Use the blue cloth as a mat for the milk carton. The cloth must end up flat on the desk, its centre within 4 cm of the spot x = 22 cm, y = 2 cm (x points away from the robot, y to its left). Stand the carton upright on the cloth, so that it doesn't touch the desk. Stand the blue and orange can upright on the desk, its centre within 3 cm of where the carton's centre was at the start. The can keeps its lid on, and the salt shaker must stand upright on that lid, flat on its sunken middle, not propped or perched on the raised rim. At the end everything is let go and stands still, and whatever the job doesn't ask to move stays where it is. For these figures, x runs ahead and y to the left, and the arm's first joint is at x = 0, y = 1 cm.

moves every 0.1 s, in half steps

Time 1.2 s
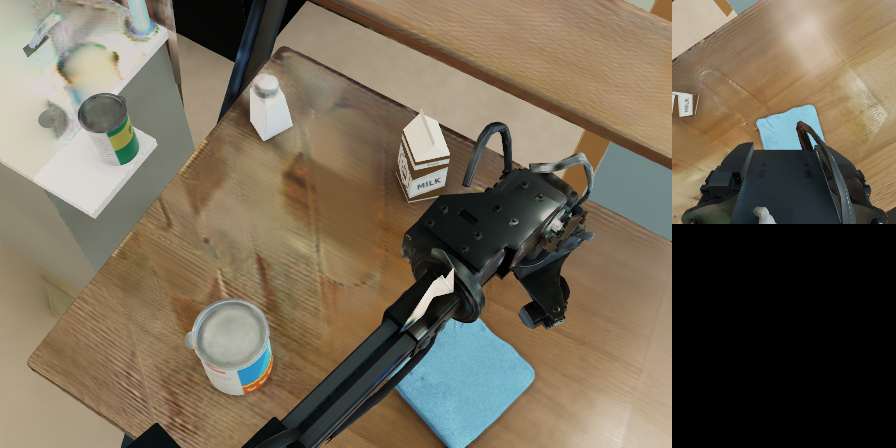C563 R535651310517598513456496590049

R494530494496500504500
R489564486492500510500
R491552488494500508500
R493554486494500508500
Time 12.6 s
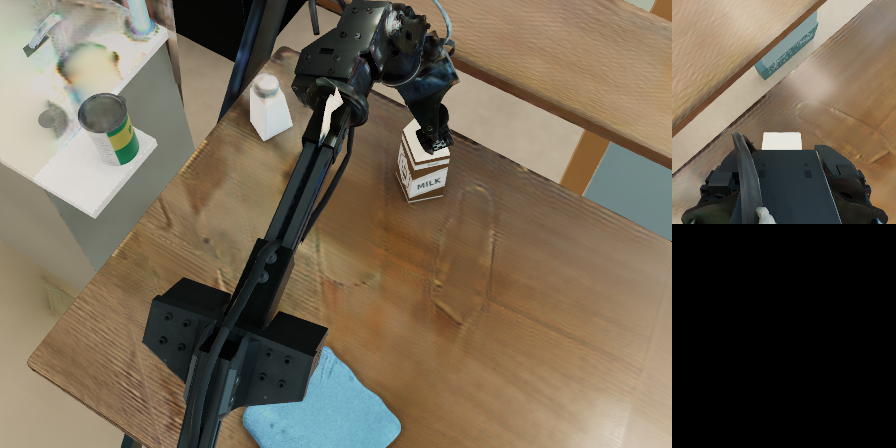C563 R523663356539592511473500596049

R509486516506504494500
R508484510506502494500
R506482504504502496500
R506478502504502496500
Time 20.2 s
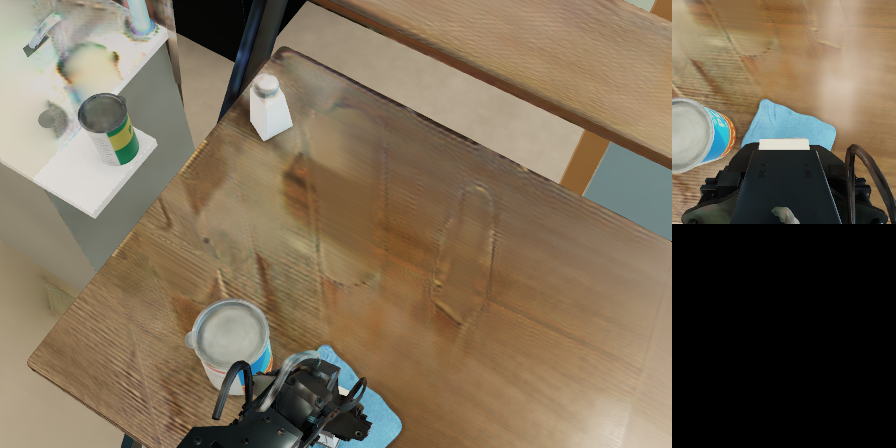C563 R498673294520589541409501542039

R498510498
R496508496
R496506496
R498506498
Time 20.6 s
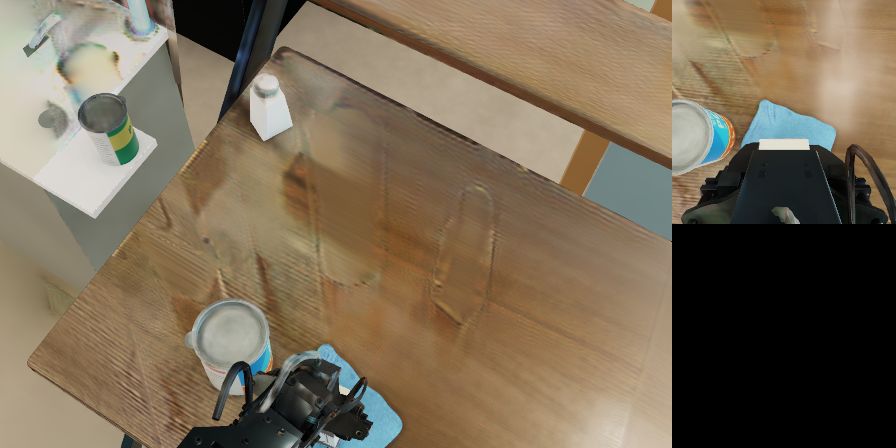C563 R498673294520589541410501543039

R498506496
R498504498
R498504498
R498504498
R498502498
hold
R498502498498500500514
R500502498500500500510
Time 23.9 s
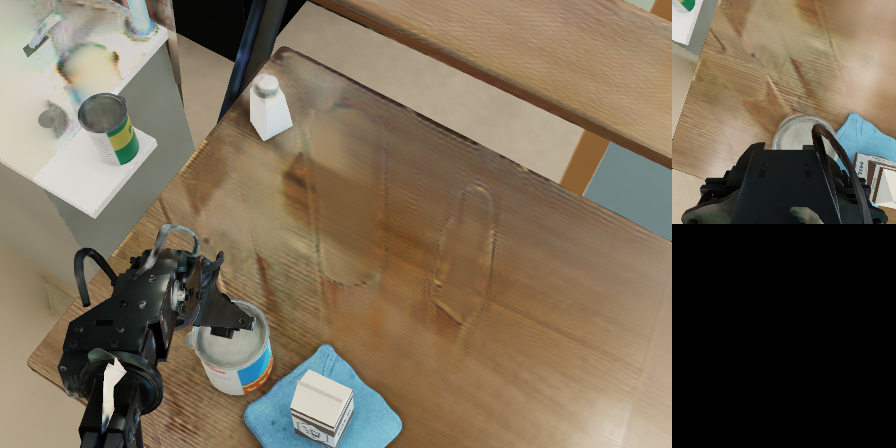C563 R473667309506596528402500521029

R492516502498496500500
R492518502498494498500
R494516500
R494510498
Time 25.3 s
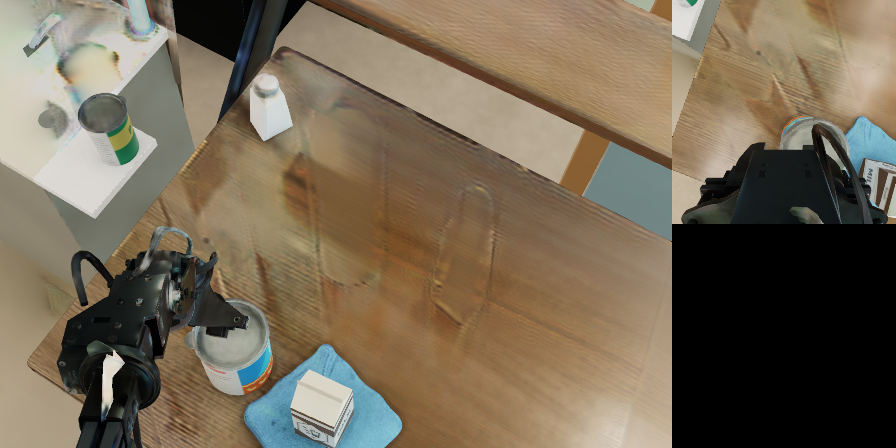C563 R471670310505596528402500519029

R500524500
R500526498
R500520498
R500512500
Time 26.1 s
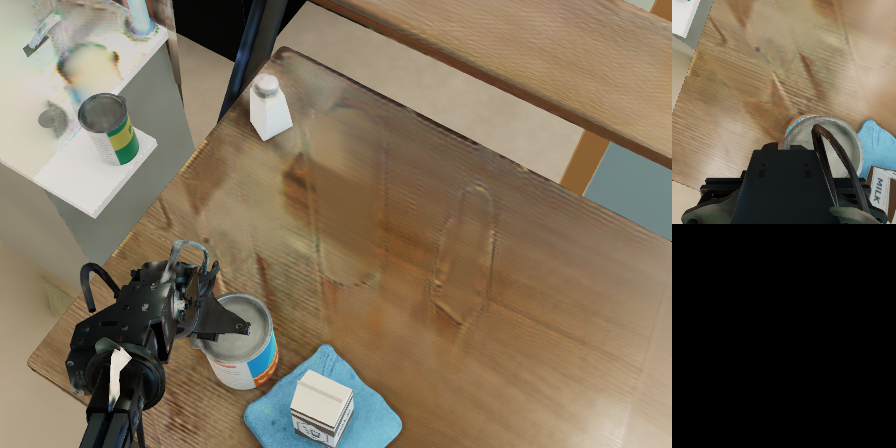C563 R471674310505596528402500517009

R500502498498502500492
R502502498498502500492
R500502498498502502492
R500494498
R500484500
R500476500
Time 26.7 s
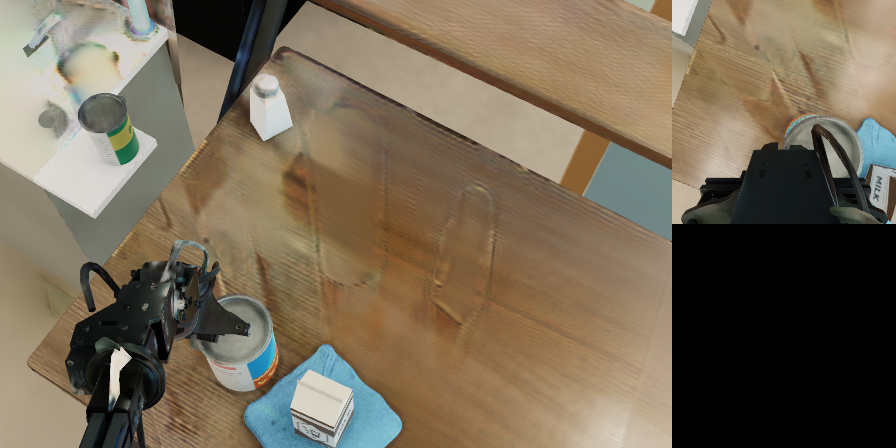C563 R471674309505596526402501518009

R500468500
R500466502
R500462506
R500474504
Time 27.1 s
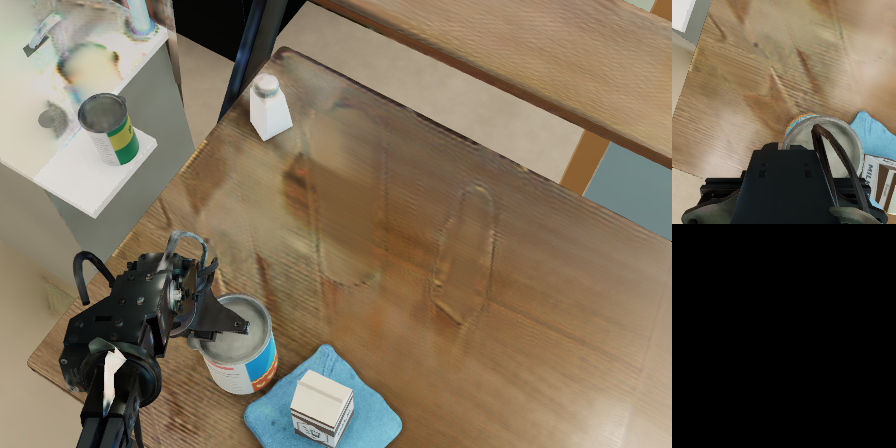C563 R471671309505597524402501518009

R500484506
R500490504
R500490504
R500490504
R498492502
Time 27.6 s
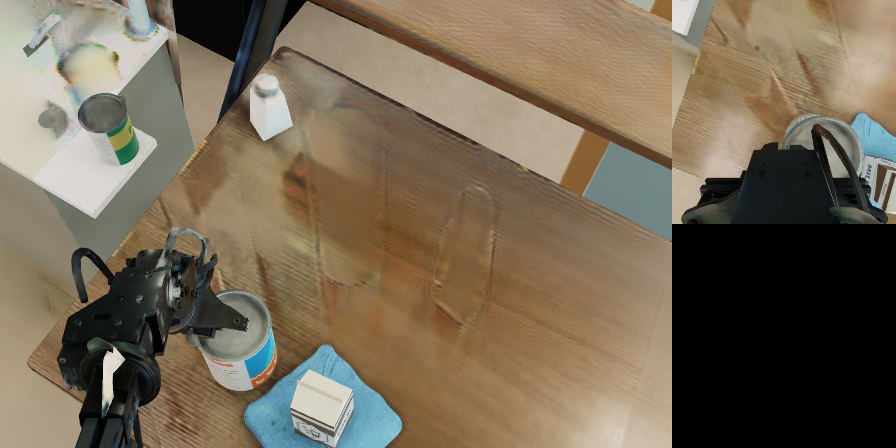C563 R471670309505597525402500519009

R500494500
R500496502
R500496502
hold
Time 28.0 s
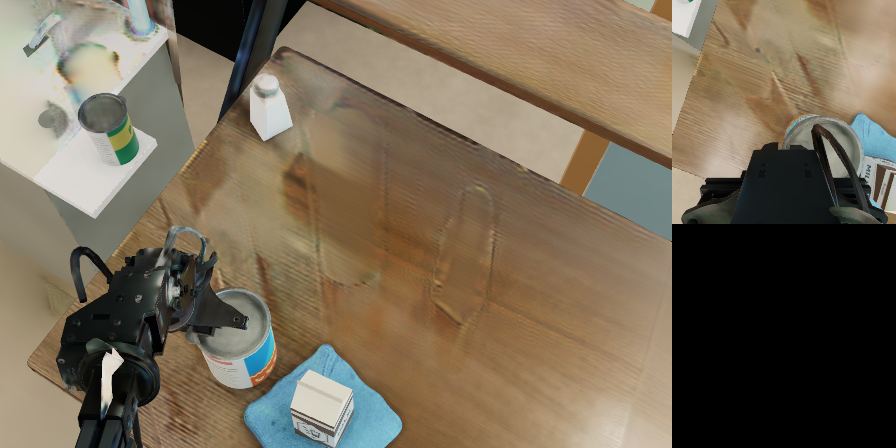C563 R471669309505596526402500519009

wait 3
R517500519
R536498538
R548500550
R554508550
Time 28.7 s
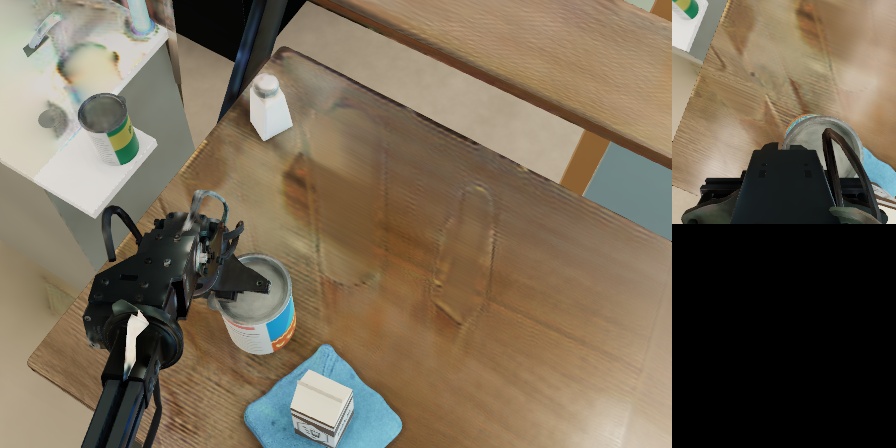C563 R475666316505596528401500516008

R548508544
R548510544
R552508550
R548510544
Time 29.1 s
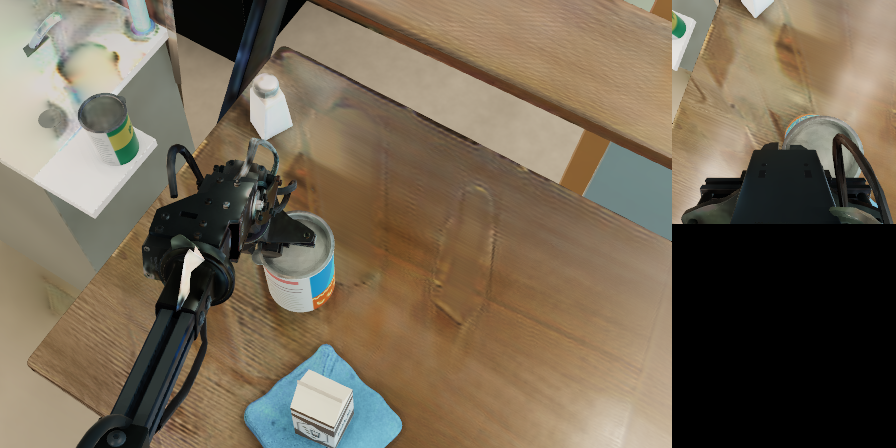C563 R486666327505596528401500517008

R548512544
R552510548
R548510546
R548512544
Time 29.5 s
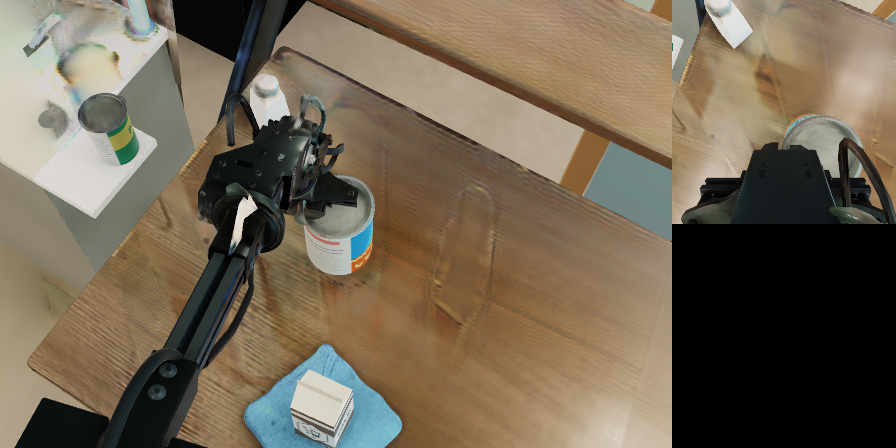C563 R493666336506596528402501517008

R550512550
R546512544
R548514542
R552514548
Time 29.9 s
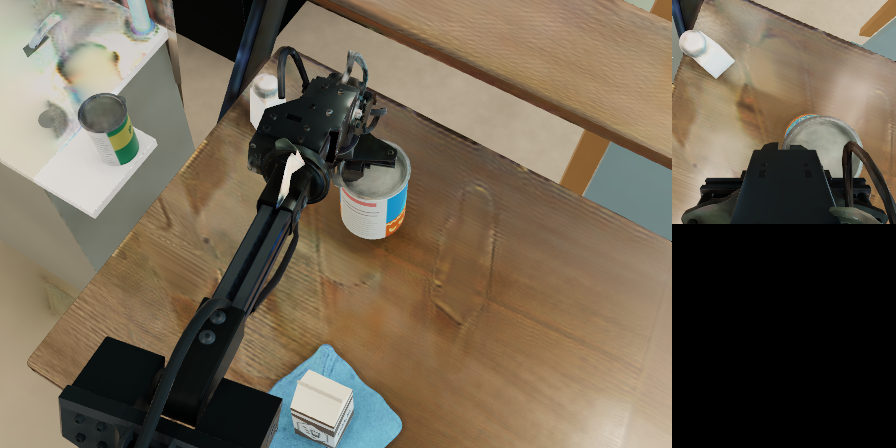C563 R503666347506596528401501517008

R548514546
R546520538
R540520536
R536518532
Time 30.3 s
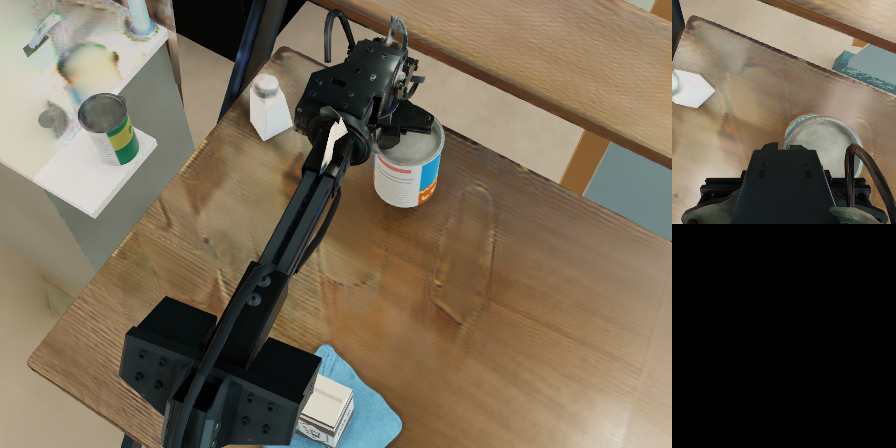C563 R511667355506596528402501518008

R527516523
R519522513
R512528507
R510528506
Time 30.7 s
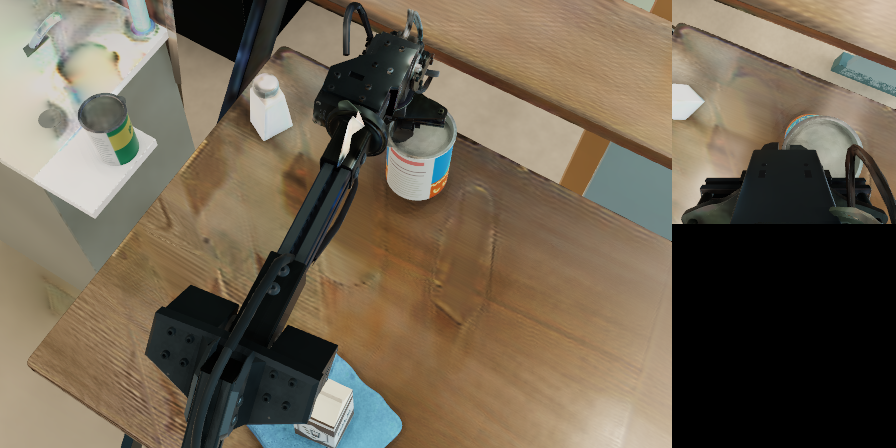C563 R514670358506596527402501518008

R510524502
R508522500
R506520498
R506520500
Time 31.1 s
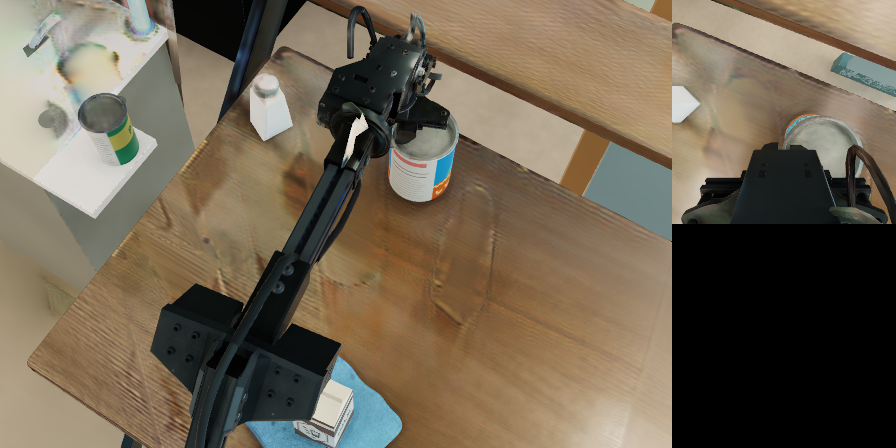C563 R514672359506596527402501518008

R506520498
R504524498
R504518498
R504514496
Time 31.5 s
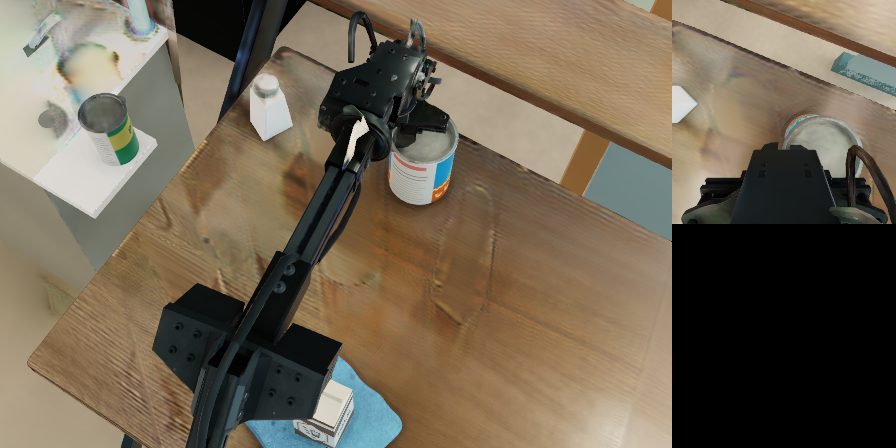C563 R514673359506596527402501518008

R504512498
R504512498
R504510500
R504510498
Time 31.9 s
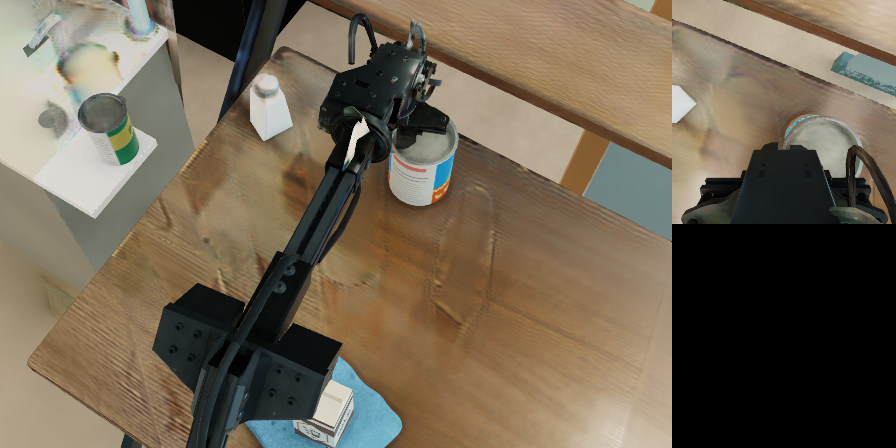C563 R515674359506596527402501518008

R502508498
R504506498
hold
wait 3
R500500500500500500519
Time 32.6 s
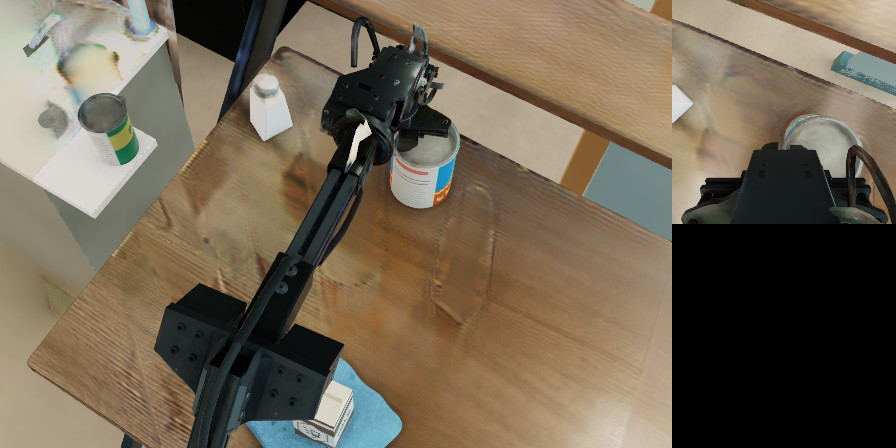C563 R515674358506596527402501518010

R500500500500500500519
R500502500500500500514
hold
hold
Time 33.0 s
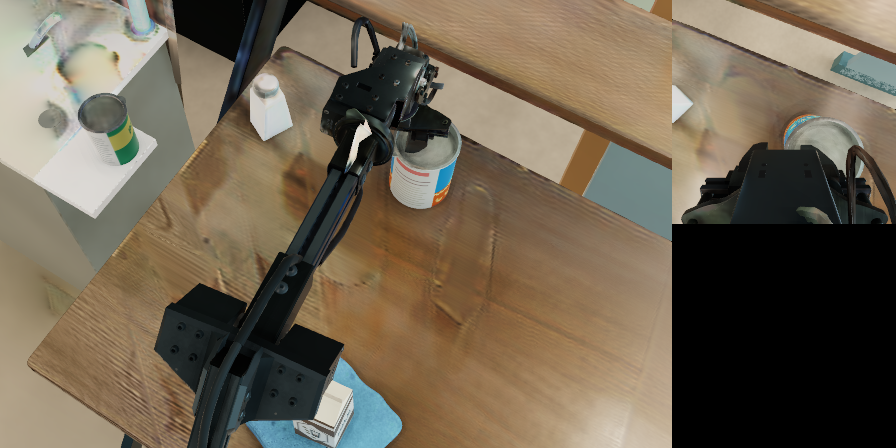C563 R515674358506596527402501518026

hold
hold
R494474502502500500519
R490444506502500500519
R465452522508500498510
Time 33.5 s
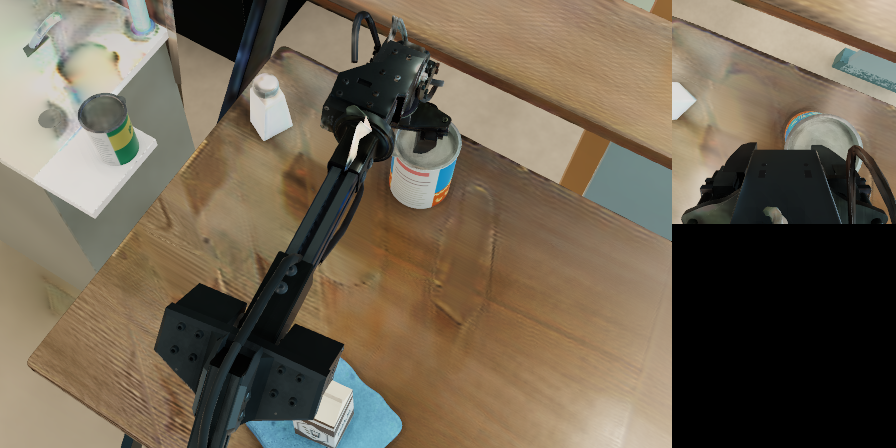C563 R515673358505597525402500518044

R444472539516500495500
R444486535514498495500
R432488535512496497500
R432488537512498497500
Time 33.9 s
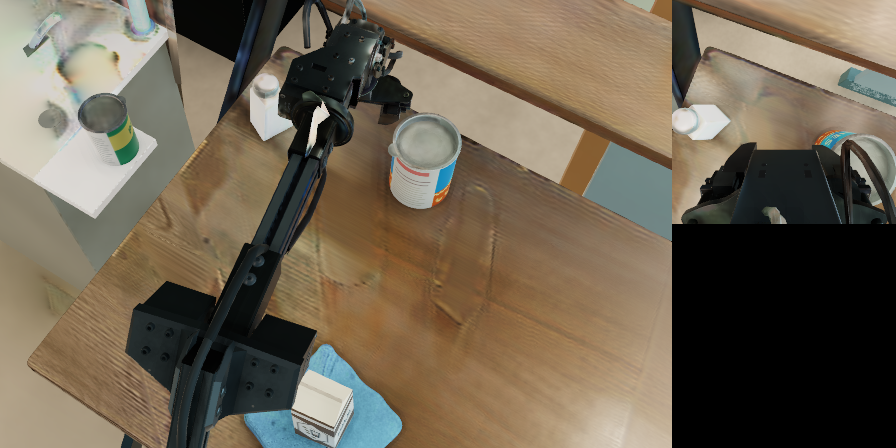C563 R506670364506594534402499519044

R430484539514498495500
R447488529510498496500
R449490524510496498500
R453492528512500495500
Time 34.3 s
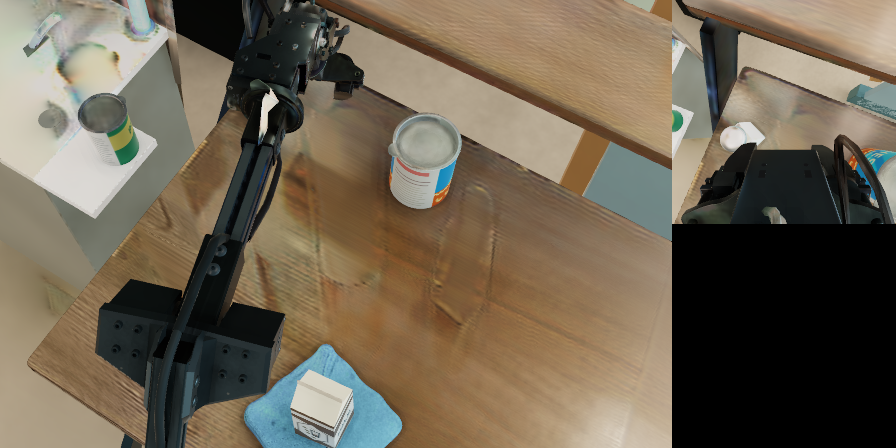C563 R495668371507590543402499519044

R453494526510500496500
R453494522508498498500
R461492520506498498500
R471500515506498498500
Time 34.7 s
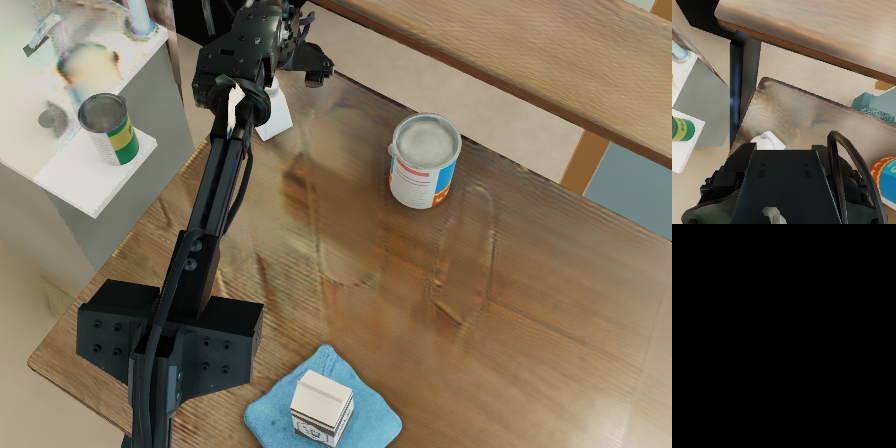C563 R488668374508588547402499518044

R481506513506500496500
R484506511
R482506509502500498500
R482508509504498500500
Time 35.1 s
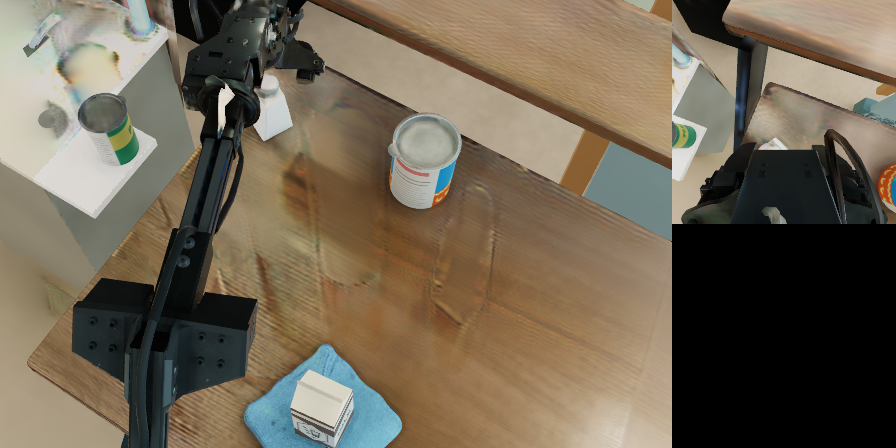C563 R486669376509587549402500519044

R482506509
R482506507504500498500
R486504505
R490500502
